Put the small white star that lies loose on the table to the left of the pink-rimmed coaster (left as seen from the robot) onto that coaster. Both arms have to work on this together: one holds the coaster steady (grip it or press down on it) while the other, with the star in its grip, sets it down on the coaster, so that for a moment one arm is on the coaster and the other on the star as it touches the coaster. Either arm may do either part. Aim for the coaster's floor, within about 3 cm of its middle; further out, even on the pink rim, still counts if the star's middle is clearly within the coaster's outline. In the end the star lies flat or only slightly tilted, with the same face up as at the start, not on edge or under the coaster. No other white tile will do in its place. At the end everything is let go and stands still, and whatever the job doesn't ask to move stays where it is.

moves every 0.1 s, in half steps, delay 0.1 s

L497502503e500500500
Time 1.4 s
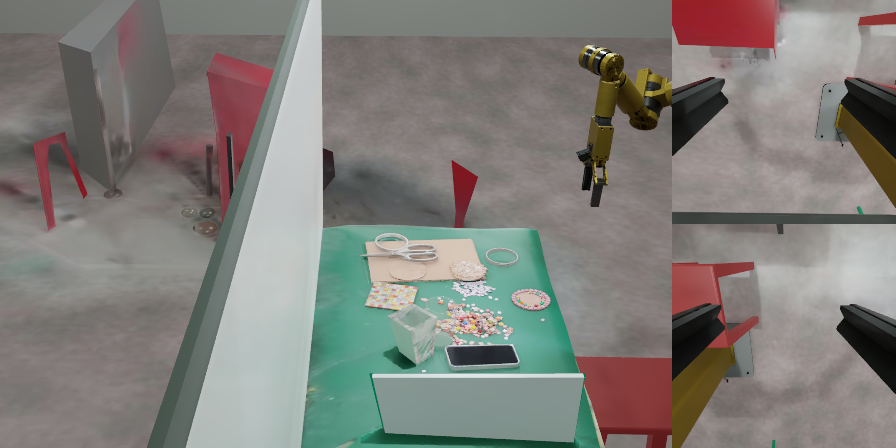C527 R668751764498600500504500600091e709700797 L682752526502600502500498600092e707705489

L488508505499498504500e499502502
L476516514498496508500e498504506
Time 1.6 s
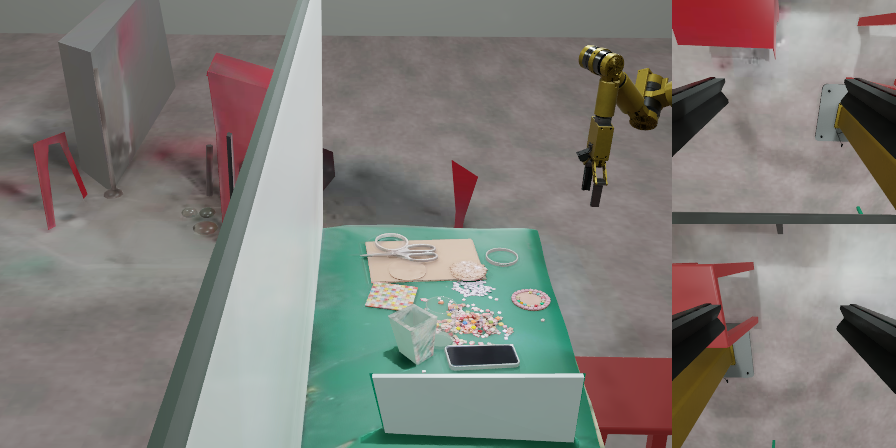C527 R668751764498600500505500600091e709700797 L681752527501600502500498600092e707705489

L462524525497494510500e497504510
L452528533496494514500e497504512
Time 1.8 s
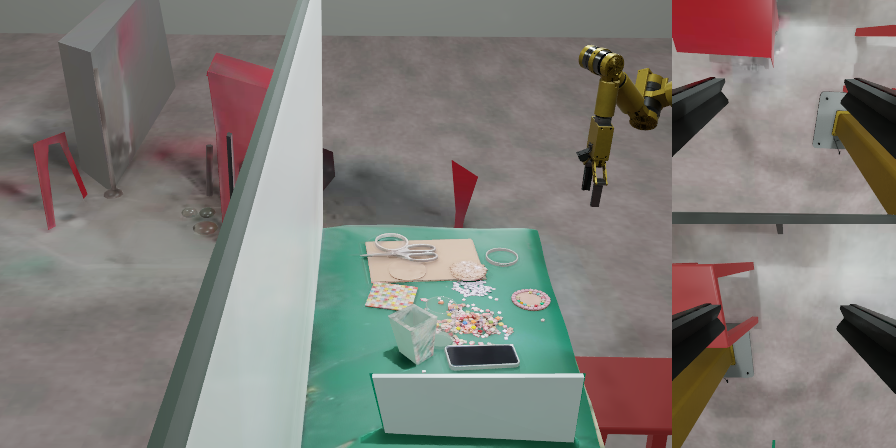C527 R668751764498600500505500600091e709700797 L677754529497600502498498600092e706706490

L440532538497496520500e496508515
L429534547496498524500e497510518
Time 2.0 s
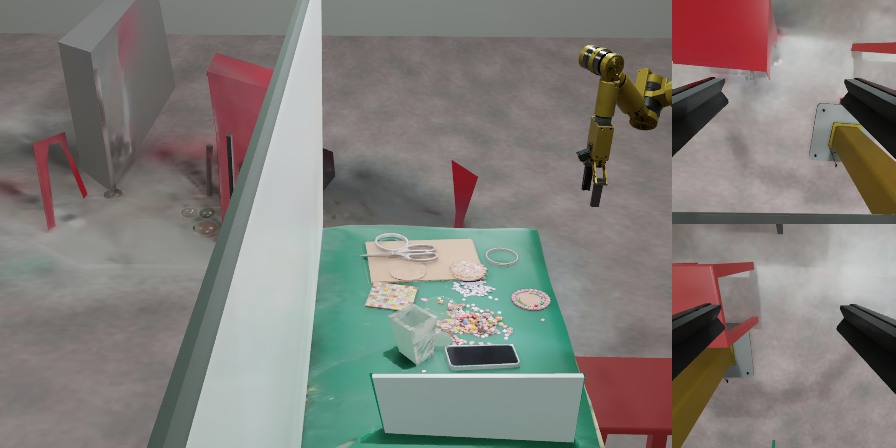C527 R668751764498600500505500600091e709700797 L670756533490599501495498600092e706706491

L422534558497500526500e494510523
L418530567498506531500e496512524
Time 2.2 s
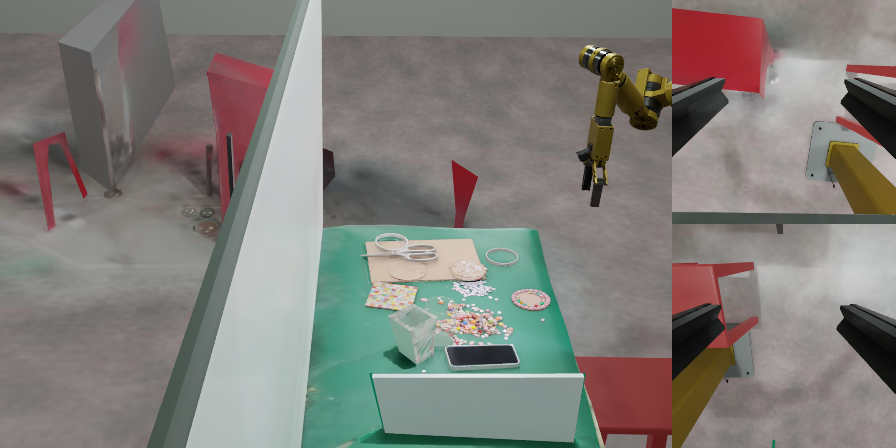C527 R668751764498600500505500600091e709700797 L661759539480598500494499600092e705707494

L419526578498510532500e497514526
L423520593499516535500e496516530
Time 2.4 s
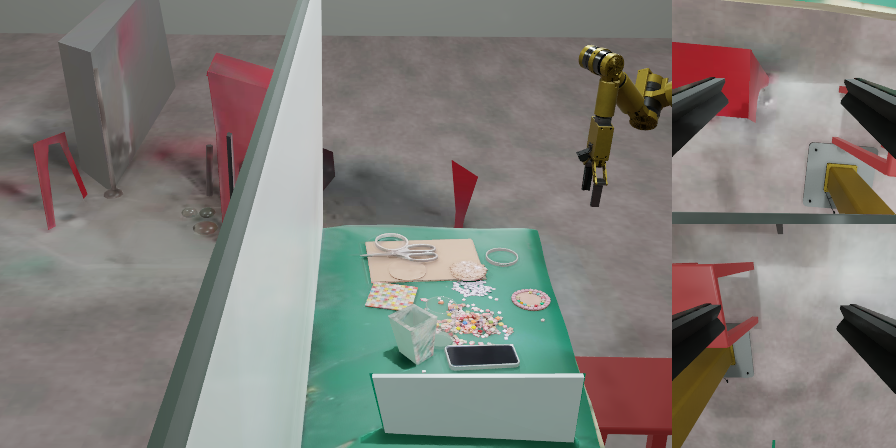C527 R668751764498600500505500600091e709700797 L651762547467595501496498600092e705708496

L431512610502522538500e499516529
L445506626504526538500e500518529
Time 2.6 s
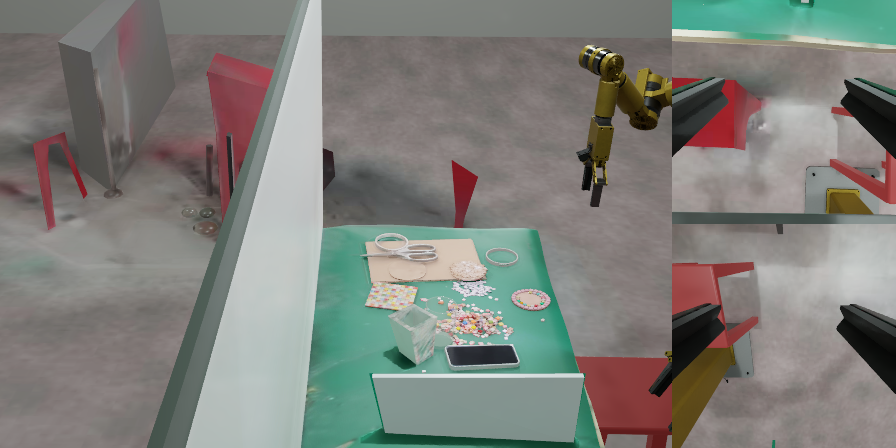C527 R668751764498600500505500600091e709700797 L642762558454589504503497600092e704710500

L463500637505532536500e500518531
L485494649505536535500e502520532
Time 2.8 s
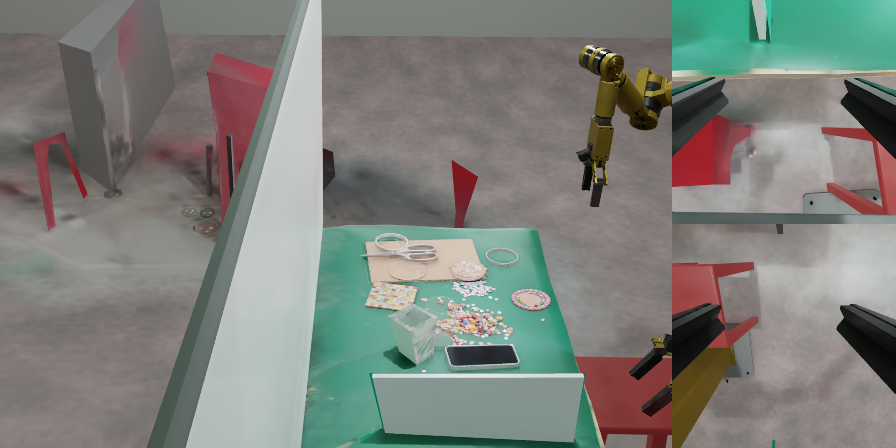C527 R668751764498600500505500600091e709700797 L636761573442581511513496599092e704712503

L511492654506538531500e502520532
L536488661509542529500e504518530
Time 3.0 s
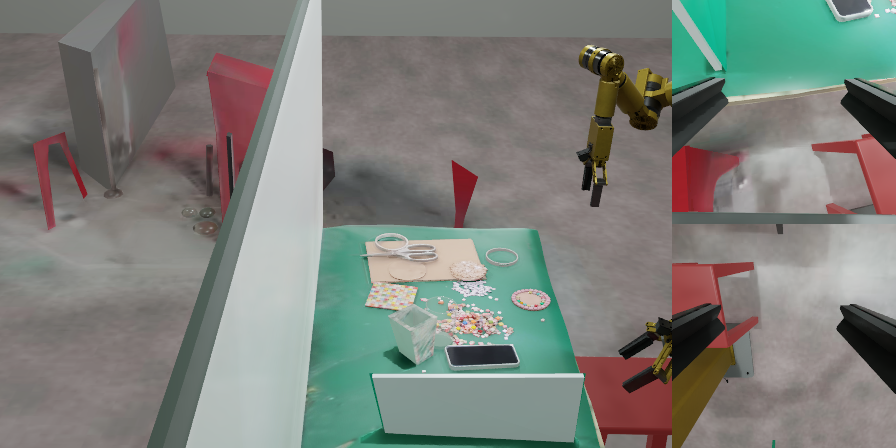C527 R668751764498600500505500600091e709700797 L634759589434572521527496596092e704713506

L555488649508542525500e505518526
L572490641507540520500e506518524
